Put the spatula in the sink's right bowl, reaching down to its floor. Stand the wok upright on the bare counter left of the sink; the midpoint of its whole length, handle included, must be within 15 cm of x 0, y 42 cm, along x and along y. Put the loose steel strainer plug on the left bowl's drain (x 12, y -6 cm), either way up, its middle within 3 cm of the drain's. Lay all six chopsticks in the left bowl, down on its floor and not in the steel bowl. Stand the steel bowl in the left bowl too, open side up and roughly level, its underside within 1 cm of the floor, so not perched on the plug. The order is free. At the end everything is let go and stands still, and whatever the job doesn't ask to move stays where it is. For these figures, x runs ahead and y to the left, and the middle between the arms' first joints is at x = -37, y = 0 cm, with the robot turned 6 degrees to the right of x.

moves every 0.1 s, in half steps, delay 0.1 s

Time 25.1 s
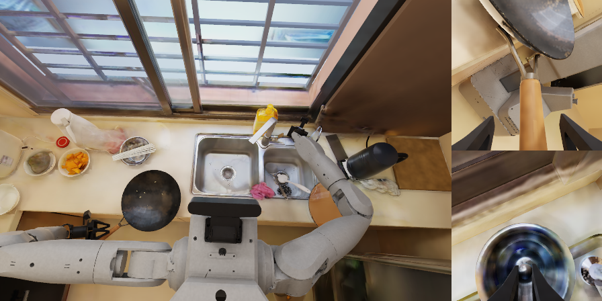C568 R616808404527582551589499454012e635735277 L355803262590540513541427445059e339679234

hold
hold
hold
R491500484498490501490 L484492499
R484500467497480500490 L470486497
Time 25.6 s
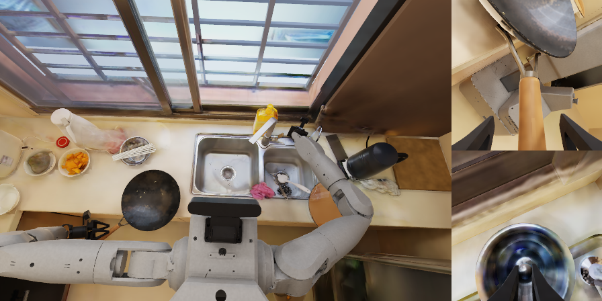C568 R615808404526582551589500454012e636734276 L355803262590541514541427445059e339679234

R478498447496468498490 L454478499504504505500
R477502435496462498490 L444474501504506509500
R471504430493460498490 L454472526508510511500
R472502431495462496490 L467474546511512515500
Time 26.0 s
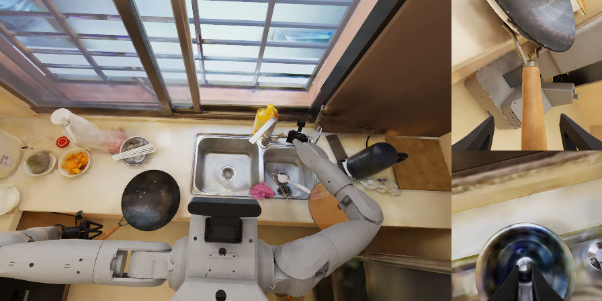C568 R610807397516582555596500472012e641731271 L348800261590543513542428445059e339678234

R464498437496462498490 L484478566513512515500
R459498441494460499490 L495482571512512513500
R458498442493462498490 L503484565508512511500
R456498446495464496490 L507486564508510511500
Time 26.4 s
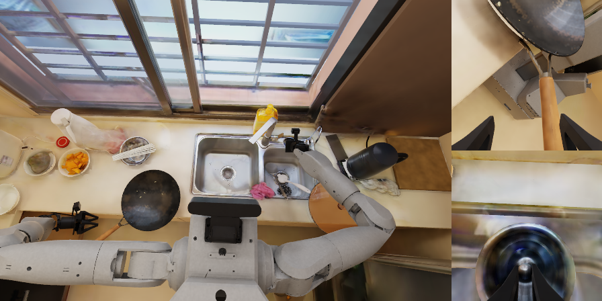C568 R601808383500584554600498503012e647725262 L342796272585552508544437436059e340674235

R447496452496464498490 L508486566510510510500
R444496457496464498490 L508486566510510510500
R441496464496466498490 L510490565508508511505
R438496469496468498490 L513490565508508511505
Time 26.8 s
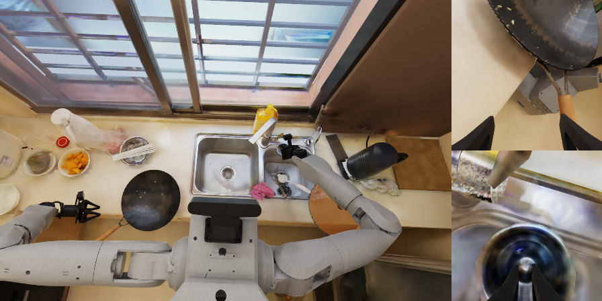C568 R591808373488586550596498528012e649722259 L343795285581558505545444430060e340673236

R432496475496470498490 L514490564508510511500
R430496479498470497490 L516488565510510510500
R425496485499472498490 L518490566509508509500
R420496489497474500490 L518492566507508510500
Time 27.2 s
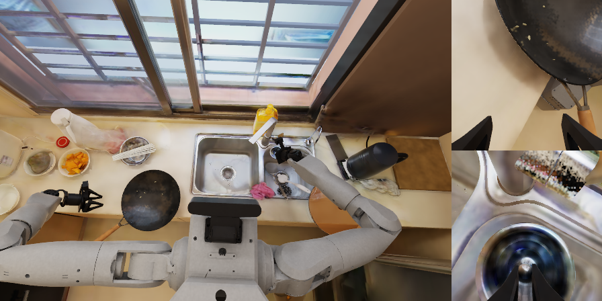C568 R580807368480587544588497547012e649722261 L345793297576565504545452425063e340673237

R420498492497474500490 L520494565508510511500
R421498493497474500490 L523494565510510510500
R422498495497472500490 L524494564509508509505
R422500495499470498490 L524494564509508509505
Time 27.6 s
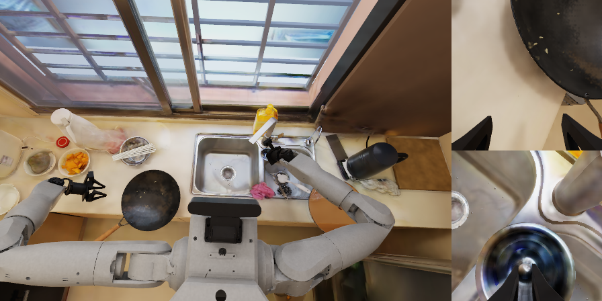C568 R565808366472588538579498562012e646724266 L347792310571571503544460420063e340676238

R423506497500468500490 L524496564510510510505
R426512494498468501490 L526496563508510511500
R431522493497468500490 L527494564508510511500
R435526496499466498490 L527494564511510512500
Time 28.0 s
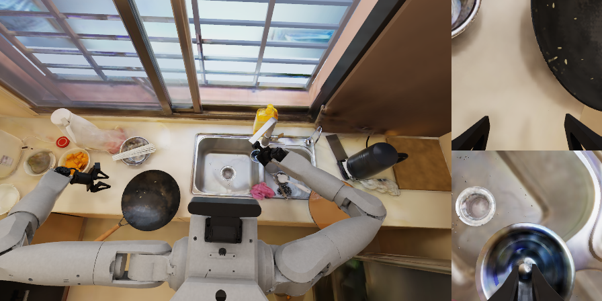C568 R551810363464589529563500578012e641726274 L350791322564576503542467416068e339680240

R435532496499464498490 L527494564511508512500
R438536496499464498490 L529494563508508511500
R442540495498466497490 L528494566508510511500
R445542496498466497490 L530494568511510512500
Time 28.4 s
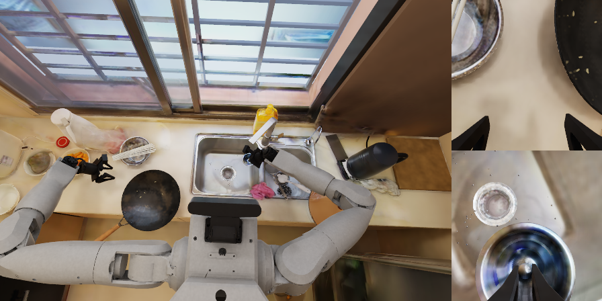C568 R540818361460590517542501591012e635729282 L354790334557582504540476412068e339686242

R445544496496466498490e453536537 L527494564511510512500
R446546494496466498490e450544529 L524492564509508513500
R446556487496468498490 L527490567511508512500
R449568471492468496490 L526490570511508512500
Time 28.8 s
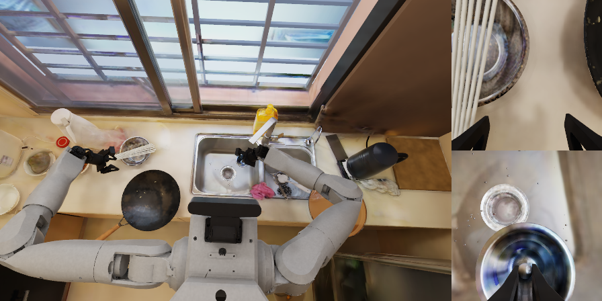C568 R531826361459591506519502598012e627733290 L357789346549587506537486408068e340695245

R465540486496480498490 L519494543506506505500
R469526498499482498490e466538505 L518494539505506504500
R472522503502482499490e467542499 L514492539505506506500
R477540492499482498490 L507492544507504510500
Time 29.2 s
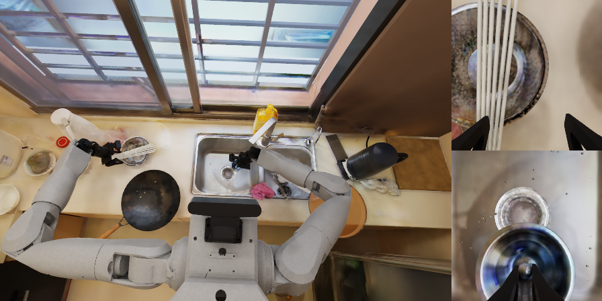C568 R524833359460592498503504600012e620738294 L361789354544590507533491406068e341702248

R480540473493488498490 L516488535507504502500
R478526484496490498490 L510490525504504502500
R482514499500490500490e479526498 L508494521502504503500
R484512505502490499490e479528495 L508492524505502504500
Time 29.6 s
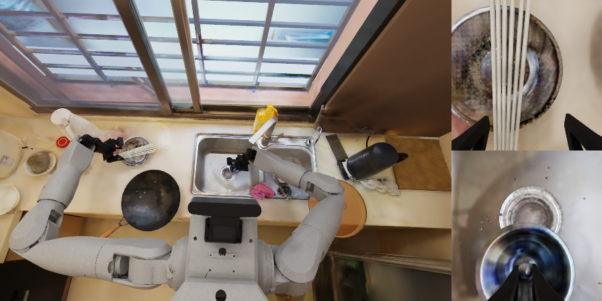C568 R521840355462592491494507600012e615743295 L362788360541591508531495405068e342707251

R485518496500494500490 L508492521
R487526479494492499490 L506492518502502503500e508524507
R488520487497492500490 L504492519e509526509
R488514497499492498490 L509498519504502502500
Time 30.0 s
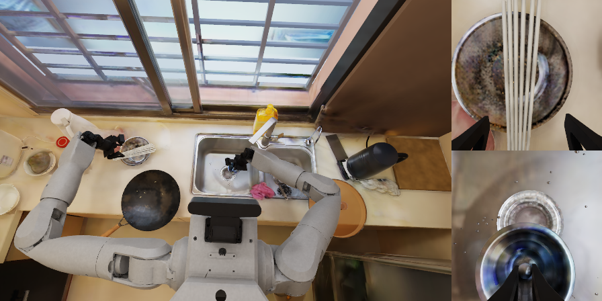C568 R519842355463592489490507599012e613746295 L362786363538592510530498405068e343710253

R488508501500494500490e483518497 L505514504
R491504501e489516495 L505508504
R493504498 L504498505
R500510490
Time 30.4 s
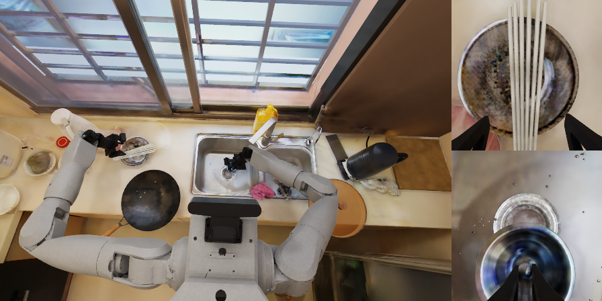C568 R518843356463592489486507599012e610748295 L364787366538592511529500404068e344713254

R498504497
hold
hold
hold
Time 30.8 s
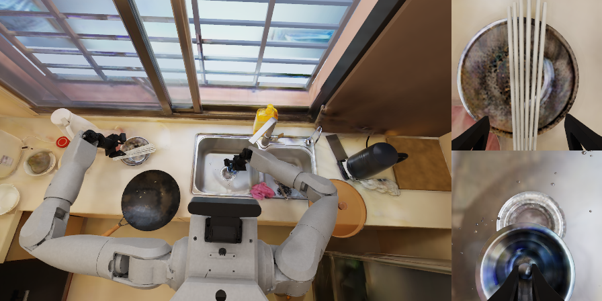C568 R518844355464592488486507599012e610748295 L364787366538592511529499404068e344713254

hold
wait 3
R492520499502500499507 L514518505500502500495
R483538497 L528534512498502501495
R476550495 L537550513500502500495
